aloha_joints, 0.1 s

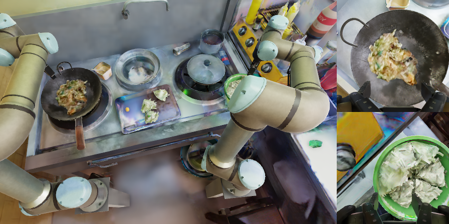R joints 59 -78 96 -108 -90 -84, 550 -542 214, 0 0 -100, -81 59 0, 60. L joints 94 -76 82 -96 -90 -135, 577 549 291, 0 -1 -100, -64 -77 0, 87. Camera -105 -26 1051, 47 -3 -88, -9 -100 -2
[1.648, -1.334, 1.429, -1.674, -1.573, -2.362, 0.99, 1.032, -1.363, 1.670, -1.888, -1.574, -1.470, 0.69]

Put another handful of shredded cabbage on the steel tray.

[1.648, -1.334, 1.429, -1.674, -1.573, -2.362, 1.00, 1.021, -1.364, 1.698, -1.921, -1.571, -1.473, 0.76]
